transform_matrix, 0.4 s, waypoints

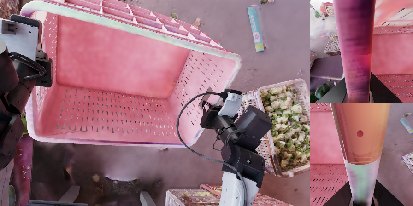R 453 -248 271, 69 17 -71, 7 -98 -17, 15. L 475 237 413, 82 15 -55, 7 -98 -16, 15. Camera 302 32 850, 21 -17 -96, 13 -97 20
right matrix: 0.724 0.065 0.687 0.453 -0.069 -0.984 0.166 -0.248 0.687 -0.168 -0.707 0.271; gripper: 0.015
left matrix: 0.566 0.067 0.821 0.475 -0.098 -0.984 0.148 0.237 0.818 -0.165 -0.551 0.413; gripper: 0.015

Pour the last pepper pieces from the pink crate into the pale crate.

right matrix: 0.845 0.017 0.535 0.371 -0.064 -0.989 0.133 -0.267 0.531 -0.147 -0.834 0.263; gripper: 0.000
left matrix: 0.715 0.000 0.699 0.436 -0.080 -0.993 0.082 0.221 0.695 -0.114 -0.710 0.371; gripper: 0.000
